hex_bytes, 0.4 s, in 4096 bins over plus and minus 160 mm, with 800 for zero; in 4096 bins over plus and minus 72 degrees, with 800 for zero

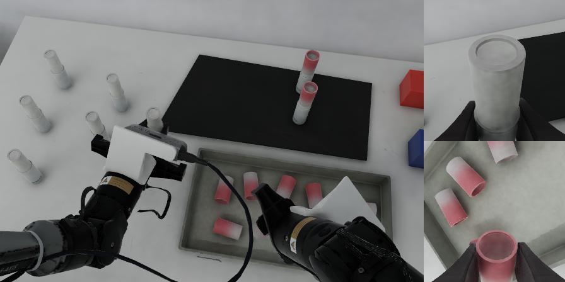R 87 581 176, -20 88 43, 59 45 -67, 24. L -91 585 335, 28 31 91, 94 9 -32, 23. Camera 681, 0 88 47, 100 0 0

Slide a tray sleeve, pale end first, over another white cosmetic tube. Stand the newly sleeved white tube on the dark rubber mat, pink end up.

8216DE7579638D4438D0783B97B81D68D8668B0E09
